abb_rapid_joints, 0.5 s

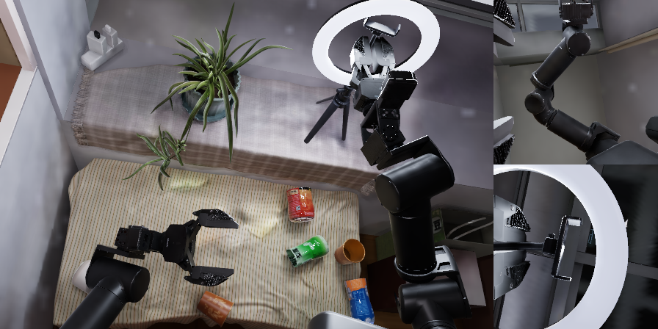R joints -48 -17 25 -102 -25 44 -26, 733 -142 568, 100 3 5, 2 -98 20, 10. L joints -5 36 -34 -85 59 -40 -82, 305 75 355, -8 -89 45, -98 0 -18, 82. Camera 113 234 1133, 44 -18 -88, 5 -97 23
T_ROB_R: MoveAbsJ [-47.8,-17.2,24.9,-102.0,-25.3,44.2,-26.4], vmax, fine, tool0;
T_ROB_R: g_MoveTo 10.1;
T_ROB_L: MoveAbsJ [-5.5,36.0,-33.5,-85.3,59.0,-40.2,-82.2], vmax, fine, tool0;
T_ROB_L: g_MoveTo 82.4;

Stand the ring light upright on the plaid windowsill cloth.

T_ROB_R: MoveAbsJ [-48.9,-17.9,26.0,-100.9,-26.3,43.3,-27.7], vmax, fine, tool0;
T_ROB_R: g_MoveTo 0.0;
T_ROB_L: g_MoveTo 82.0;
